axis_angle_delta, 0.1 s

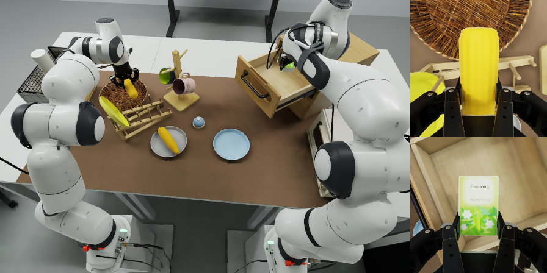R 646 -349 361, 32 11 -94, 20 -98 -4, 50. L 650 390 186, -3 1 -100, 57 -82 -2, 42. Camera -143 -47 998, 54 3 -84, 7 -100 0

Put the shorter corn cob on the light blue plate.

right position: 0.0 0.0 0.0; gripper: 1.0
left position: -2.6 -3.3 0.6; rotation: -0.25 -0.79 -0.56 1.7; gripper: 0.1
